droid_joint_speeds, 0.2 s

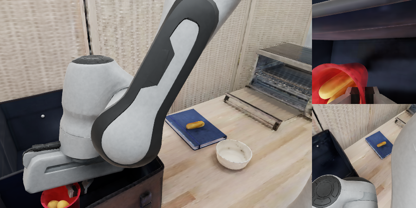R joints 29 20 26 -135 0 163 97, 301 463 142, -1 24 -97, 2 -97 -24, 6. Camera -78 520 556, 72 -48 -50, -55 -84 2

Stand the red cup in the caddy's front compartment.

[0.12, 0.21, -0.14, 0.03, -0.12, 0.18, 0.06, 1.00]
